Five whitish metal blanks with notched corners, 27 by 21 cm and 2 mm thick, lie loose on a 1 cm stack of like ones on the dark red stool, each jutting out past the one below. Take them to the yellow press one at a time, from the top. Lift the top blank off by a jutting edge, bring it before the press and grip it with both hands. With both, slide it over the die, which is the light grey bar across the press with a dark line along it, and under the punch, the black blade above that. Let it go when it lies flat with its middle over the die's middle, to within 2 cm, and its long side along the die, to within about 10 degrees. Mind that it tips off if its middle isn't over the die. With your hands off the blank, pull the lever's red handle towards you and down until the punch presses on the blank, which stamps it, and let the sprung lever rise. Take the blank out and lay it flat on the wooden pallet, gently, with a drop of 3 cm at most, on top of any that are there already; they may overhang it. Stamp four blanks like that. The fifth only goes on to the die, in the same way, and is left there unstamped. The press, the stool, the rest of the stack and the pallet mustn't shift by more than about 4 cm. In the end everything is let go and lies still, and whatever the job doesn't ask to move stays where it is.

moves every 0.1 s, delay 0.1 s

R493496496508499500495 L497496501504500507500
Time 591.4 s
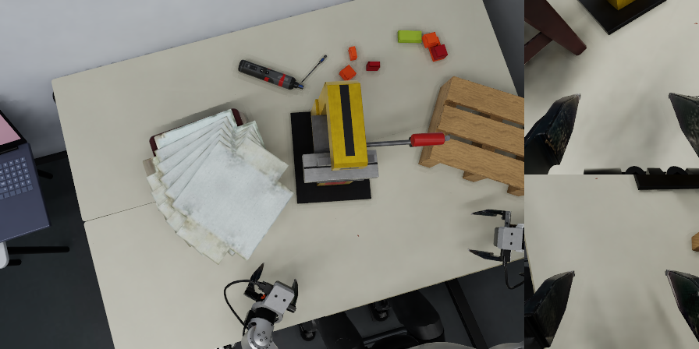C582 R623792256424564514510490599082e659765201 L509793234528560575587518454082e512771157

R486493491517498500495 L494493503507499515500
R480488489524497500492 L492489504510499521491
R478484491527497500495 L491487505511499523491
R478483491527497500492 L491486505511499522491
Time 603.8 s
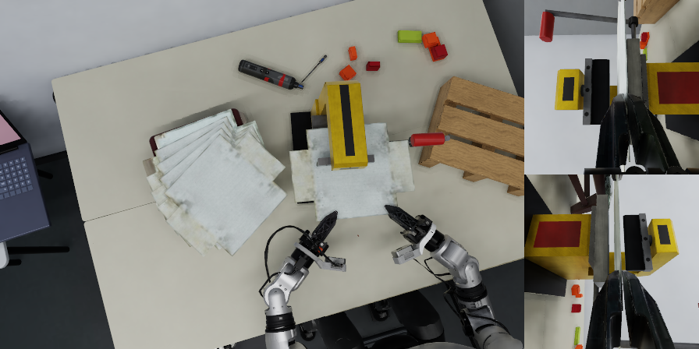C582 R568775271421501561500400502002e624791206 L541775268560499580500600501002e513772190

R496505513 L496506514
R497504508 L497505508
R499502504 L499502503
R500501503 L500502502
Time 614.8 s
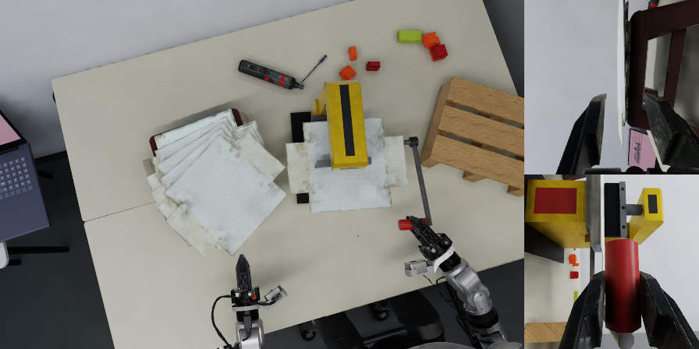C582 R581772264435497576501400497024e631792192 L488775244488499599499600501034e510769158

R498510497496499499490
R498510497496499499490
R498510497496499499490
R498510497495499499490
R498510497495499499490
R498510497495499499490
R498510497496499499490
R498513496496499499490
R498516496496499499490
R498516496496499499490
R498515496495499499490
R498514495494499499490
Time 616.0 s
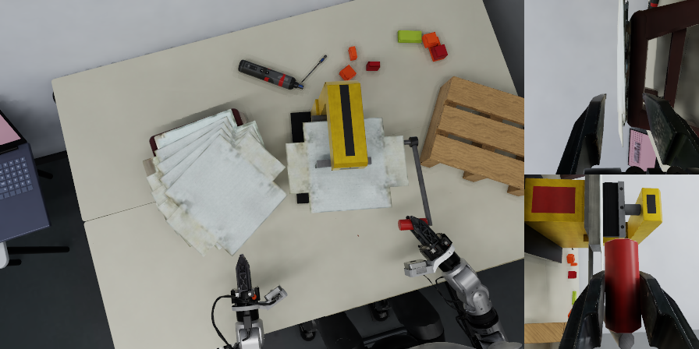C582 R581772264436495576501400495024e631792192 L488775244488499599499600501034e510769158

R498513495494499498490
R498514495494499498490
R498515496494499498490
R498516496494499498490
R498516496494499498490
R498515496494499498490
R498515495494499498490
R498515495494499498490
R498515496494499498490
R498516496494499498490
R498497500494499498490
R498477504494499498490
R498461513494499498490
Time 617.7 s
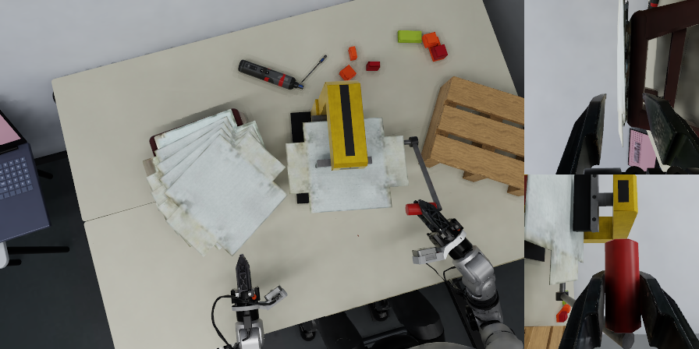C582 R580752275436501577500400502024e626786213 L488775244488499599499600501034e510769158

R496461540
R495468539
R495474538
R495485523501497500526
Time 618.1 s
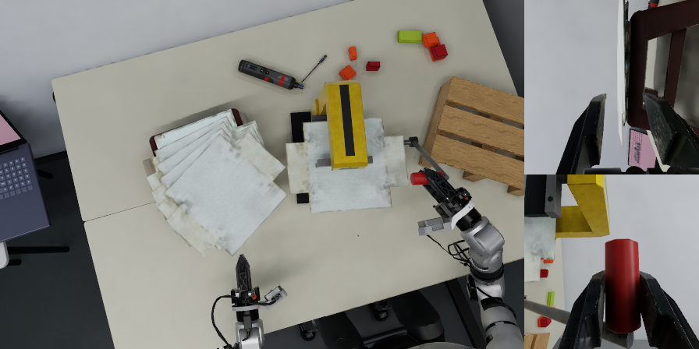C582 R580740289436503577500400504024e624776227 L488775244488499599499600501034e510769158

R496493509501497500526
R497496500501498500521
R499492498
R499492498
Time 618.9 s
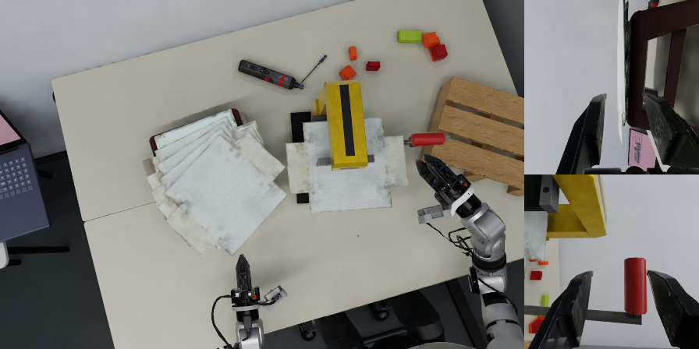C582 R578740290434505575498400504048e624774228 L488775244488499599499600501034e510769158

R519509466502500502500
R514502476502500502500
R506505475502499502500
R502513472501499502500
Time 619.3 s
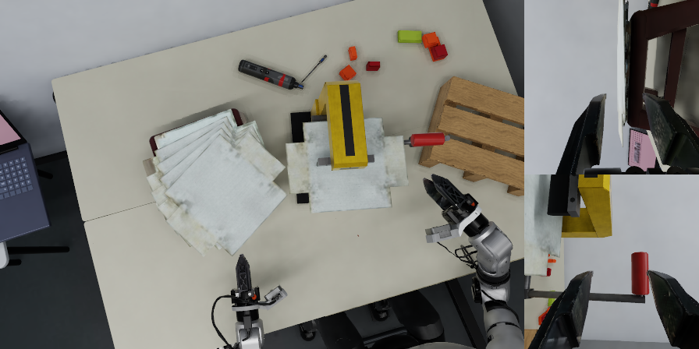C582 R583743280433503575498400503048e628780222 L488775244488499599499600501034e510769158

R501520466501499502500
R501511475
R498513477502499501494e507512476
R496520476501498501494e507513470
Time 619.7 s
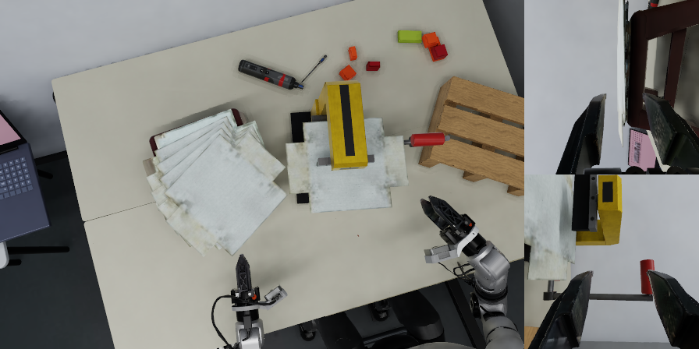C582 R582749270432502573500400503047e629786213 L488775244488499599499600501034e510769158

R495528471
R496517479
R491519487503498500495
R486527494503497501495
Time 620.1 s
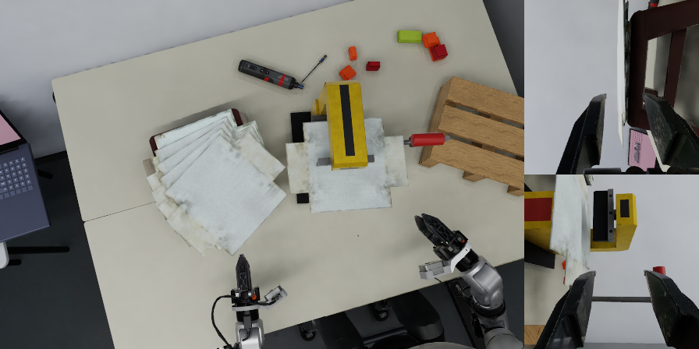C582 R581757263430501572501400502041e630790203 L488775244488499599499600501034e510769158

R484537496501497500500
R487529497
R488523501500498500500
R489520504
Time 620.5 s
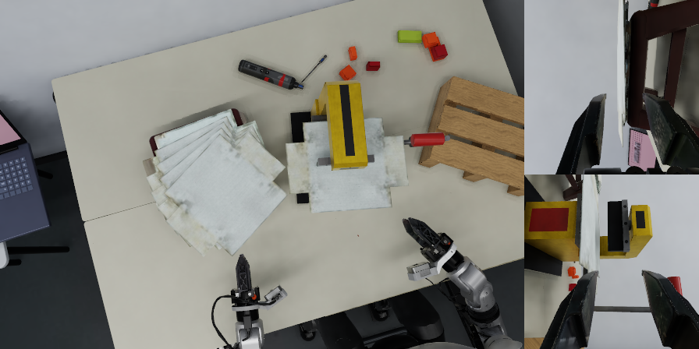C582 R576767263428500570501400501039e630791198 L488775244488499599499600501034e510769158

R490520506500498500500
R491516505
R492513504
R493511503
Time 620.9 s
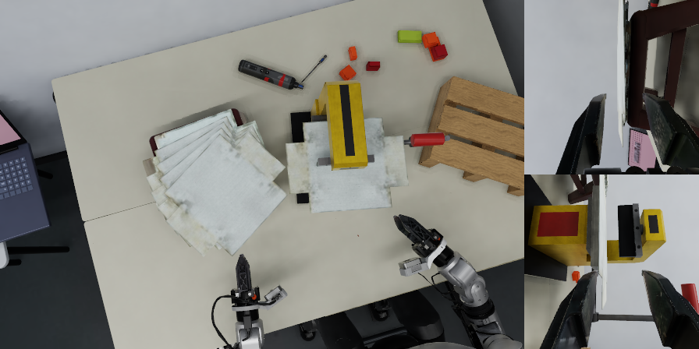C582 R574773265427501568501400501039e629792198 L488775244488499599499600501034e510769158

R494508502
R495508502
R495507502500499501500
R494508502
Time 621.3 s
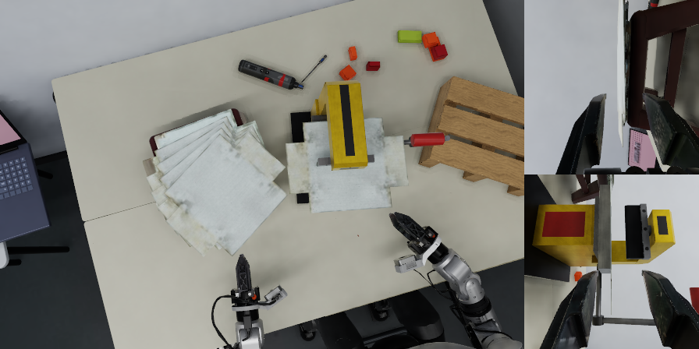C582 R572775266427501569500400501039e628792199 L488775244488499599499600501034e510769158

R495505500
R497503499
R498501498
hold
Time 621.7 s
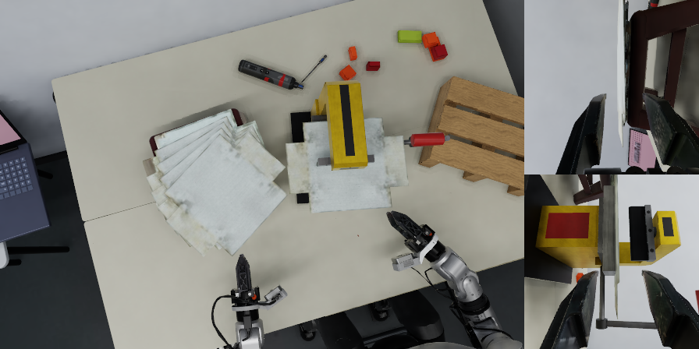C582 R571777267427501568500400501039e628792199 L488775244488499599499600501034e510769158

hold
hold
hold
hold
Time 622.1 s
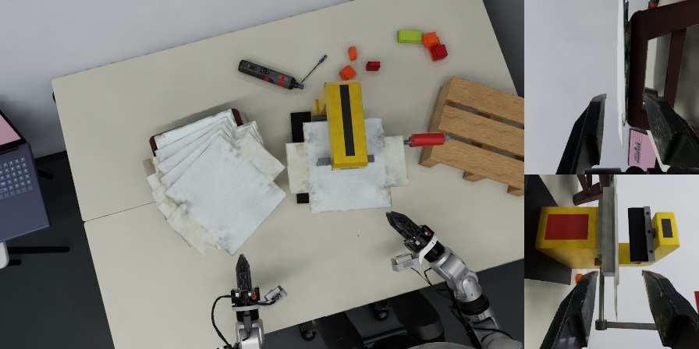C582 R571777267427500568500400501039e628792199 L488775244488499599499600501034e510769158

hold
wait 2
R492499507500500500494
R484498514500500500494
R480499518500500500490
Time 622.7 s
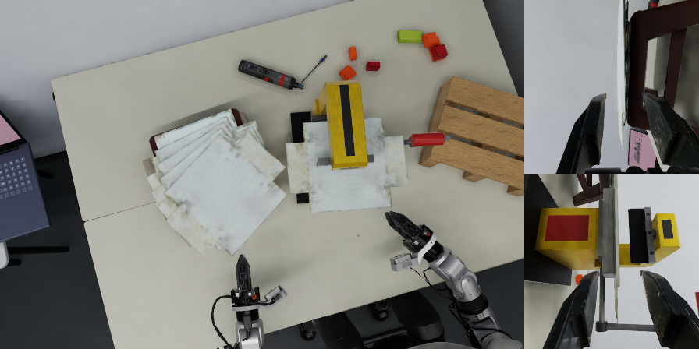C582 R568776268426500567501400500034e626792201 L488775244488499599499600501034e510769158

R481502518499500499493
R486503514499500499493
R491502510
R496501505500501500475
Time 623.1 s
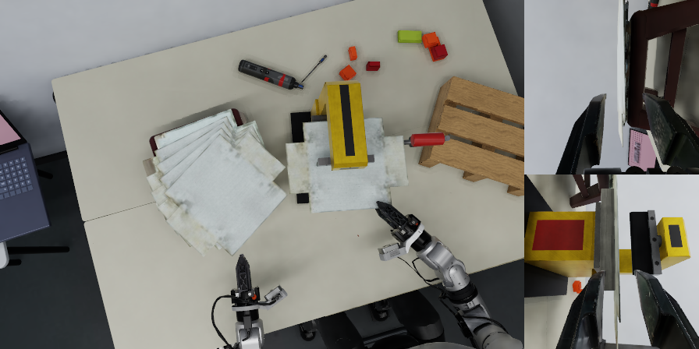C582 R563777273426501567500400501024e622791206 L488775244488499599499600501034e510769158

R498499503500501500476
R499498502501500500489
R499499502
hold
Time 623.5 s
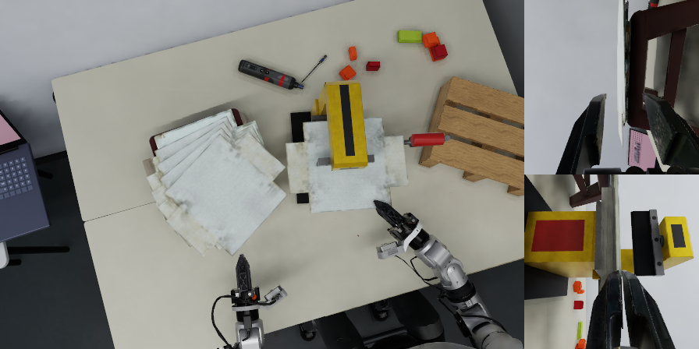C582 R563777273426500568500400501002e621791207 L488775244488499599499600501034e510769158

hold
R501499501
R502498500
R503497500
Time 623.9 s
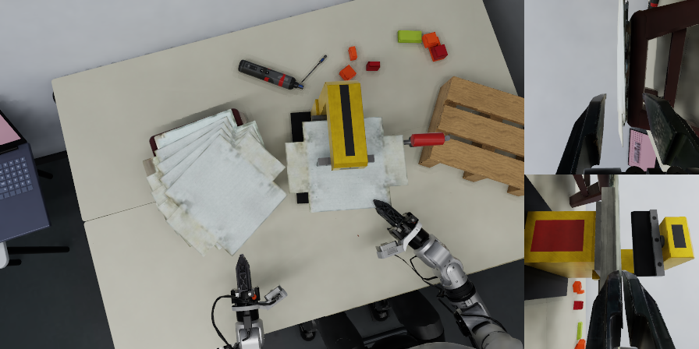C582 R563777274426500568500400501002e621791207 L488775244488499599499600501034e510769158

R504497501
R504494501
R503491501
R504488488500502501499
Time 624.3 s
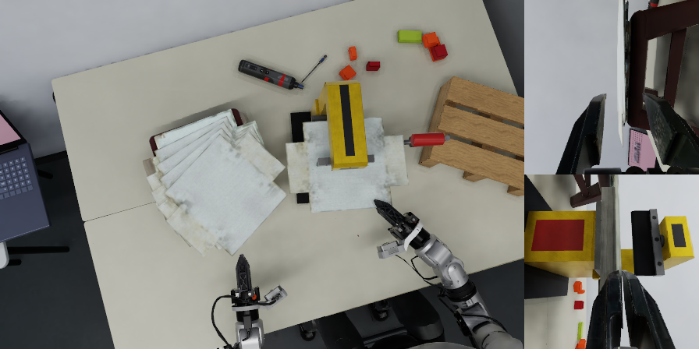C582 R563776274426502567499400502002e622791205 L488775244488499599499600501034e510769158

R504485476501503501499
R505486464502504501499
R503487459503503501499
R503488456504503502499
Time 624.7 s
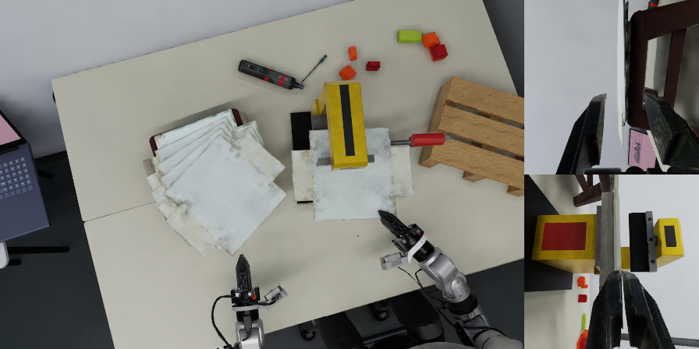C582 R566775264430504571499400505002e622793198 L488775244488499599499600501034e510769158

R501489468504502502499
R507489470504503502499
R514490468503503502499
R520490463503504502499
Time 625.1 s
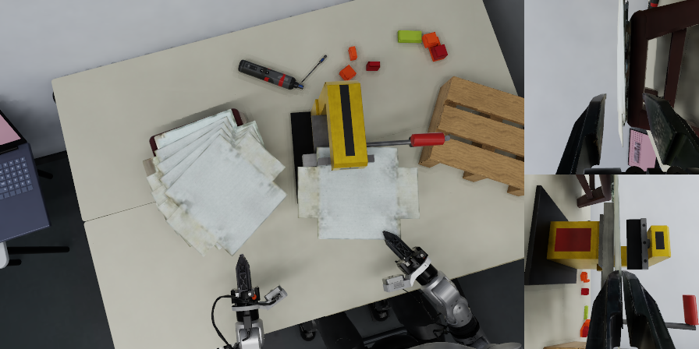C582 R569775253433504574499400504002e624792185 L488775244488499599499600501034e510769158

R527490473504503502499
R534490483504503502499
R537490490503503503499
R541490495502504504499
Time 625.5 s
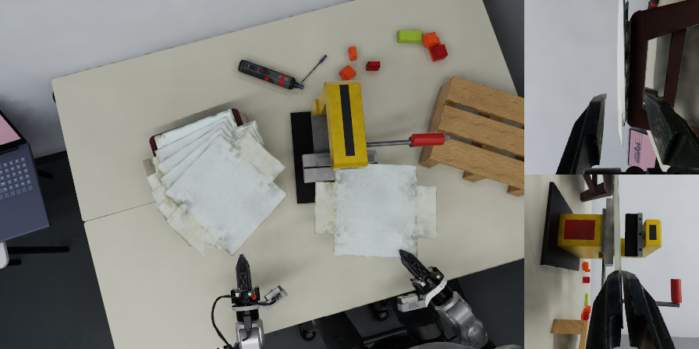C582 R579775245436504576496400503002e633788174 L488775244488499599499600501034e510769158

R542491497502503504499
R542491498503503504499
R542491498503503504499
R544491499503504504499
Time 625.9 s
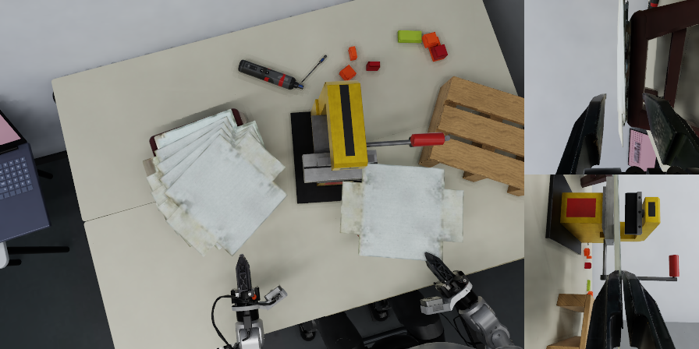C582 R593775244438504579498400503002e643780169 L488775244488499599499600501034e510769158

R543491500503504503499
R544491500503504503499
R544490499504503504499
R543490499504503504499
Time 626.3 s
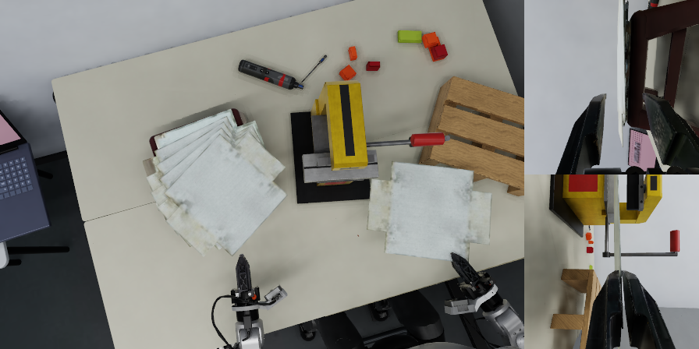C582 R608775243441504581498400504002e650770165 L488775244488499599499600501034e510769158

R544491500504504503499
R545491501504504502499
R544491501504503502499
R544494507503504502499
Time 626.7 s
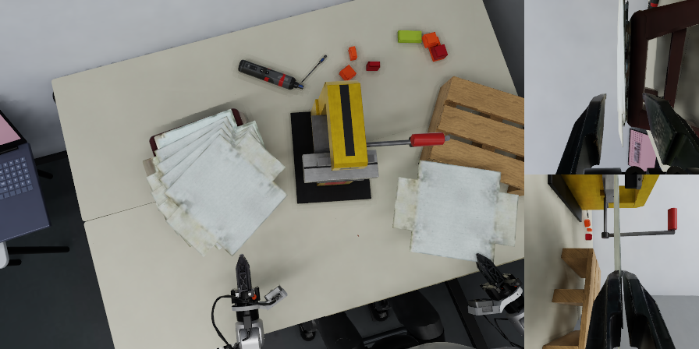C582 R622776243444504583499400504002e654764164 L488775244488499599499600501034e510769158

R543496513504505503499
R541497516503506502499
R535500523504506502499
R529501530504506502499
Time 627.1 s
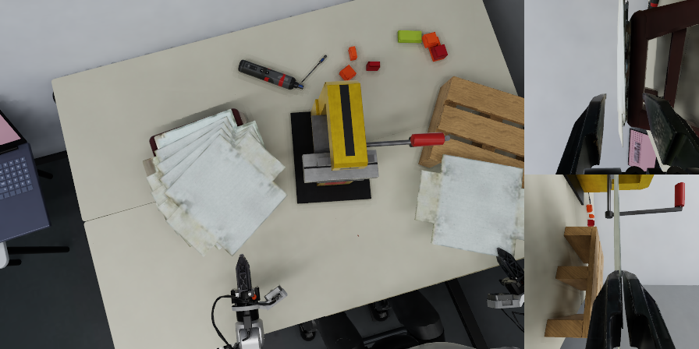C582 R634779248447504585499400504002e657763169 L488775244488499599499600501034e510769158

R525503534504506502499
R520507535502506502499
R517508537502506502499
R514507536502506501499
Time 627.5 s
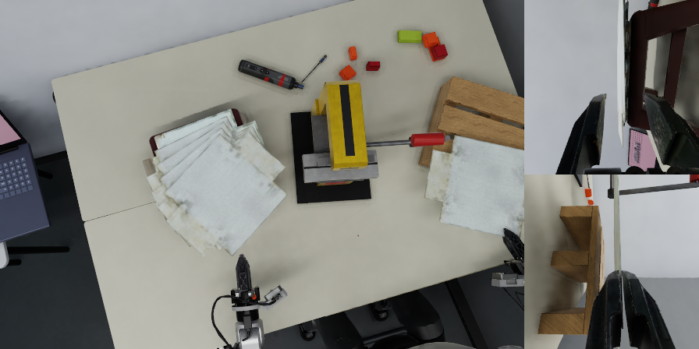C582 R638782260450502587501400503002e659767179 L488775244488499599499600501034e510769158

R513504524501505500499
R512503520502505500499
R510499519503504500499
R510496520504504500499
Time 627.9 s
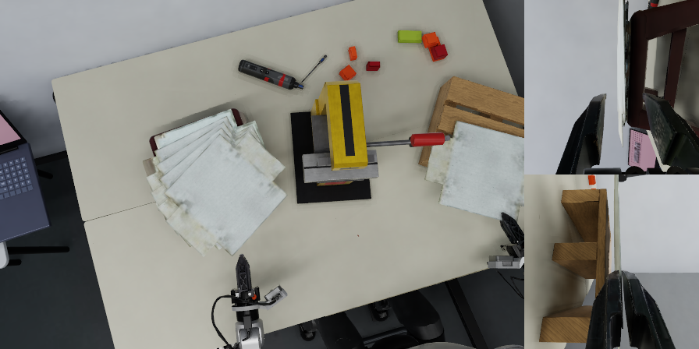C582 R639787269454504589501400505002e658771187 L488775244488499599499600501034e510769158

R511496516504503500499
R510494514504503500499
R509491512505503500499
R508490510505502501499
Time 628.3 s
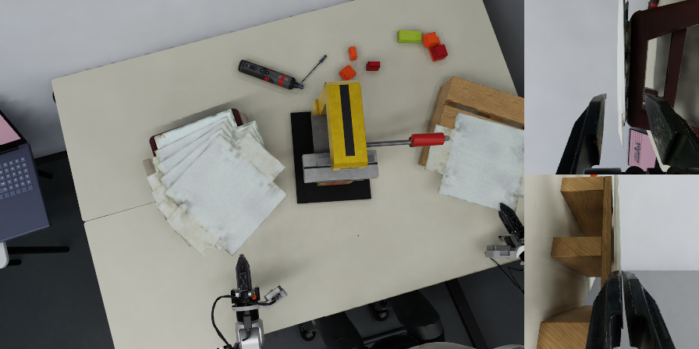C582 R640790273456504589501400505002e657773192 L488775244488499599499600501034e510769158

R509491510504502500499
R509491510504503500499
R508491510504503500499
R508491507504503500499
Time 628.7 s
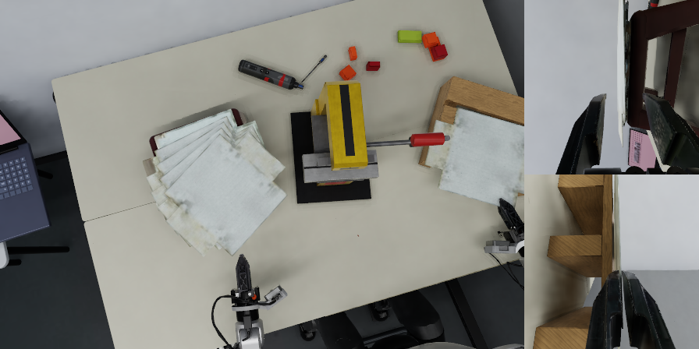C582 R641790276456504590501400505002e656773194 L488775244488499599499600501034e510769158

R509491505504502500499
R508490503504502501499
R508490502503502501499
R508489502503502500499
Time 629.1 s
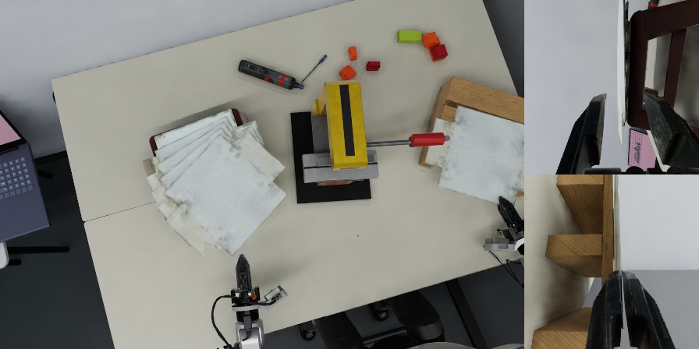C582 R641790276456503590501400504002e656773195 L488775244488499599499600501034e510769158

R508489502503502500499
R507490502503502501499
R505491502503502501499
R503493502503501501499
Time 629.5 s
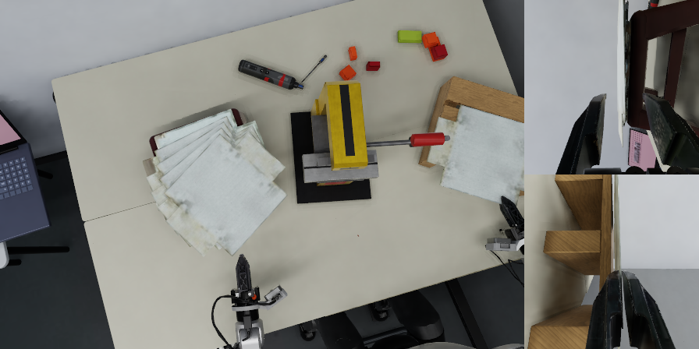C582 R642789277457503590501400504002e656773195 L488775244488499599499600501034e510769158

R501495501
R500497500
hold
hold
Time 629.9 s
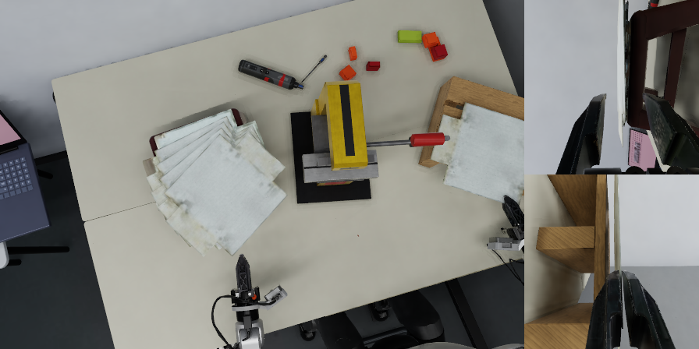C582 R643788277458501591501400502002e656773195 L488775244488499599499600501034e510769158

hold
hold
R501505503
R503510505
R503513506
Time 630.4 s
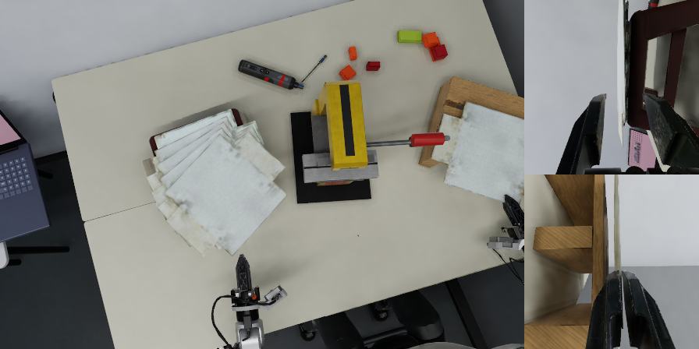C582 R643788278458499591502400499002e656773197 L488775244488499599499600501034e510769158

R502516505
R502512506 L499500510
R502508508 L498500520
R502506508 L497502525500500500492
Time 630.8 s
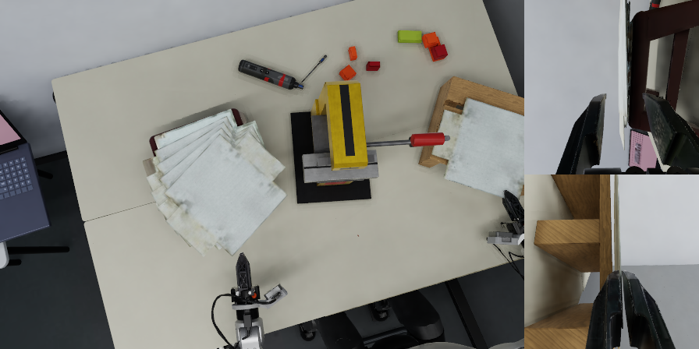C582 R645791281458499591502400500002e654773202 L488774248489497599499600503034e510770160

R502505508 L496506523498499500492
R502505505 L497508517498499500492
R501504503 L499507512
R500504501498499499524 L500505506498500500475
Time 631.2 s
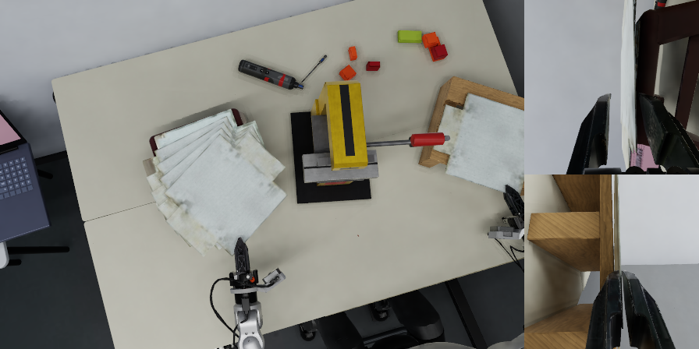C582 R646791283458500591502400501002e654773205 L487775254488497599500600503024e509771167

R498503500499499499524 L500502503499500500477
R498506500498499498516 L500501501499501501490
R498510499496499498500
R498511499496499498500
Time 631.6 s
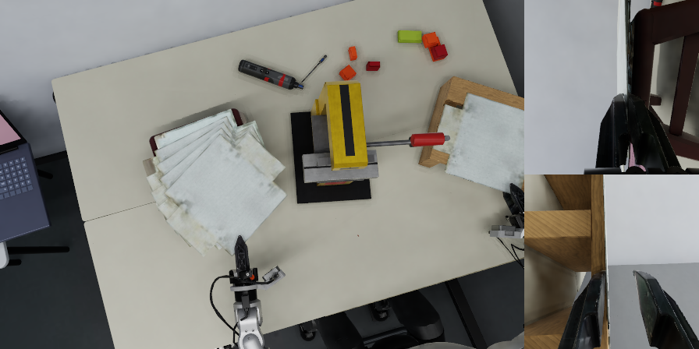C582 R646789284458497591503400497024e653772206 L487776255488499599499600501002e509771168

R498510498496499498500
R499508498496499498500
R506505485498500499507 L501495501
R512503472499500500507 L501491501
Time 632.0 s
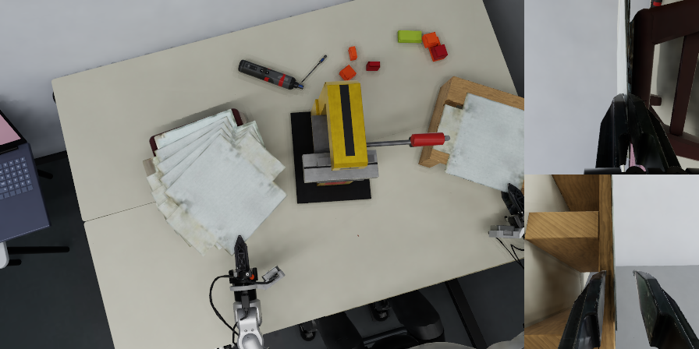C582 R646792282457502590500400502027e654772204 L487776255488499599499600501002e509770167

R501494467501497501507 L504485494501502500499
R485484471503495502500 L506480488501503500499
R478483478503494502500 L507479486502504500499
R474482481504494502500 L513481481503507500499
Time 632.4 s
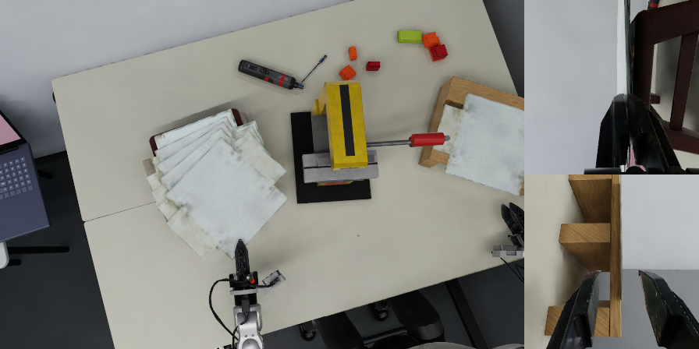C582 R643792270452503588500400504034e657771193 L488774252490503599499600497002e509768163

R471484482503494502500 L517483474505509500499
R467485479502493502500 L521483469505511500499
R466484479502493501500 L522482469505512500499
R467484479502493501500 L522481469505512500499
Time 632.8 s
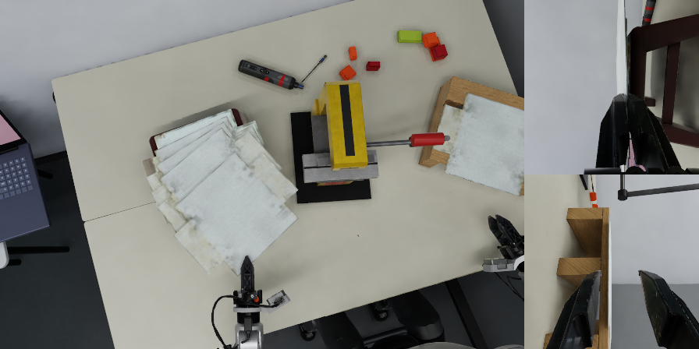C582 R632788263444502583500400502034e658771186 L493773241499503600500600497002e510765154

R467485478502493501500 L522481469506512500499
R467486478501493501500 L522481470506512500499
R466487477501493501500 L523482471507512500499
R466488477501493501500 L522482471507511499499
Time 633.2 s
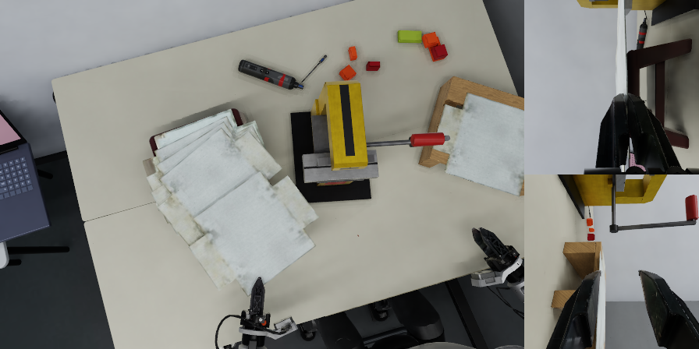C582 R620783256436500577501400501034e657770180 L500771229513504599499600496002e512761146

R466489477501493500500 L525485476507510499499
R466489476500492500500e498498489 L529487482506510499499
R465490476500492500500e498498490 L532489485506509499499
R465491475499492501500 L534491492505508499499
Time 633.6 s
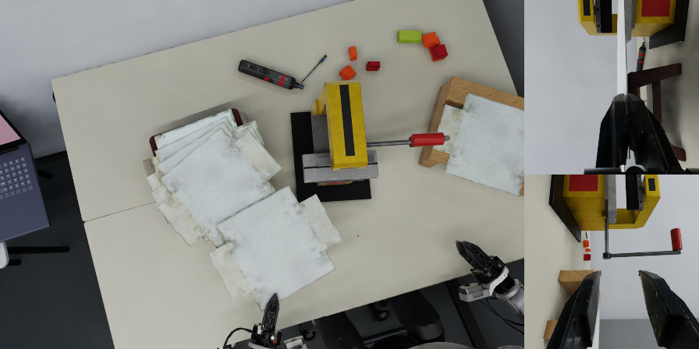C582 R608779248429500570501400500034e656771176 L510770222525503597499600498002e516761141

R465491475500492501500 L535493499505506499499
R465491475499492501500 L536495505504506499499
R464491475499492500500 L536499508503504498499
R464491474499492500500 L537500511503504498499
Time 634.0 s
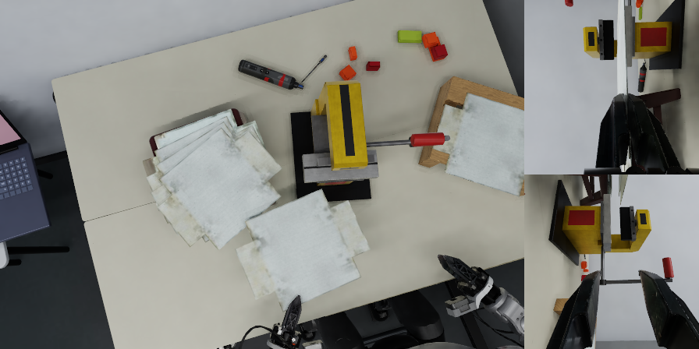C582 R596775240422500563500400500034e655771174 L522771223533502594498600499002e519763140

R464490474499492501500 L537499512503504497499
R477494482499495501500 L539501513503504497499
R489496491 L538502513502504497499
R497500497e494505494 L536501512502503497499
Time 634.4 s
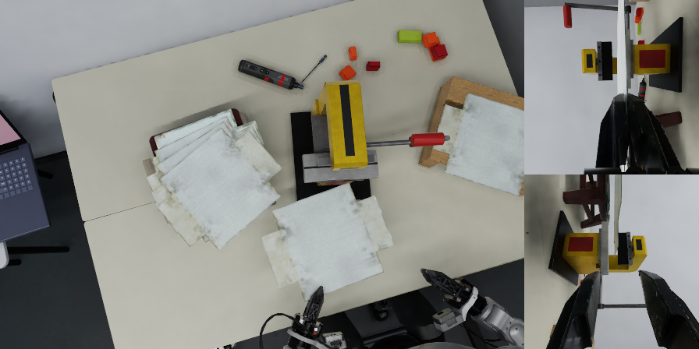C582 R588773235418500557500400500034e653774173 L535772228537501593498600500002e520768141

R498499498e493505494 L525500507502502498499
R498499497 L521499505502502497499
R499501498 L519498505503502497499
L521497505503502497499
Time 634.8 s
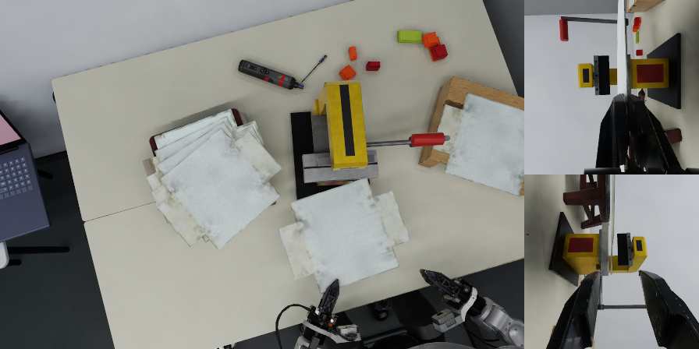C582 R587773235418500557500400500034e651775172 L542774231540502592497600499002e521772144

L519496504503502497499
L516496503502502497499
L514495502503502497499
L513495501503502497499
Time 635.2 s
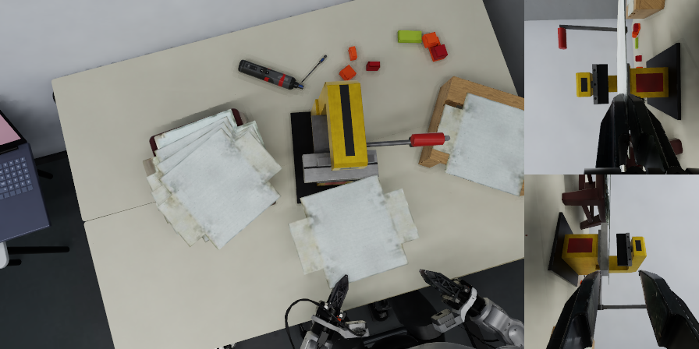C582 R587773234418500557501400501034e651775172 L547775233542502591497600499002e522776147

L512494502503501497499
Re495504496 L512494502503501497499
Re494504496 L511494501503501497499
L509494500503502497499
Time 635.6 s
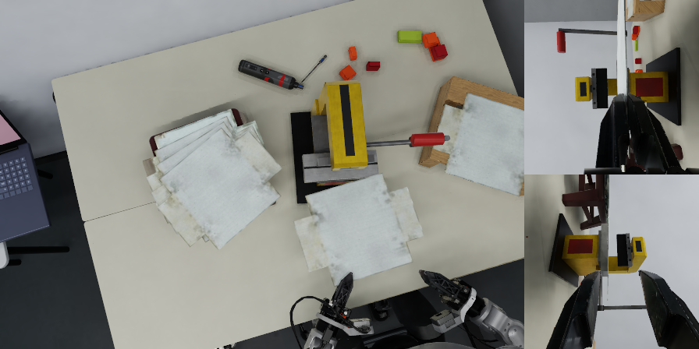C582 R587773234418499557502400501034e650776171 L549775234542502591497600499002e522777148

L507493499503502497499
L506493498503501497499e506505500
L505493498503501497499e506505499
L504493498503501497499
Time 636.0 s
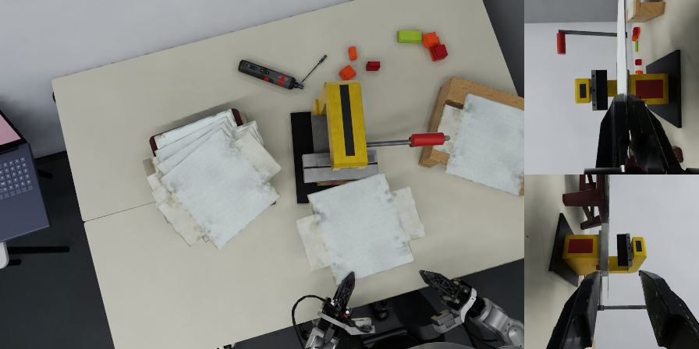C582 R587773234418500557501400501034e650776171 L550775234542502591498600499002e523778148

L504493498503501498499
L503493499503501498499
L502495499503500498499
L502497499
